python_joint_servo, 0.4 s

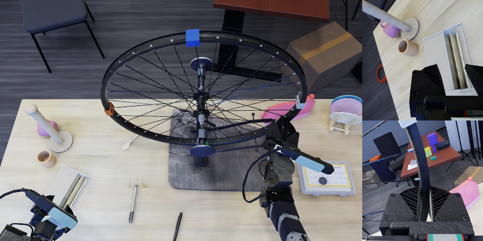R joints 0 83 43 45 17 18, 464 -297 286, 96 -28 8, -24 -91 -34, 18. L joints 67 65 41 -36 50 99, 229 427 145, 83 2 -56, -40 -69 -61, 54. Camera 7 1 1117, 48 3 -88, 2 -100 -3
right.servo_j([-0.002, 1.454, 0.747, 0.779, 0.289, 0.322])
right.gripper.move(0.018)
left.servo_j([1.175, 1.134, 0.722, -0.627, 0.873, 1.725])
left.gripper.move(0.054)

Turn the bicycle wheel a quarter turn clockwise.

right.servo_j([0.036, 1.449, 0.721, 0.755, 0.339, 0.390])
right.gripper.move(0.014)
left.gripper.move(0.055)
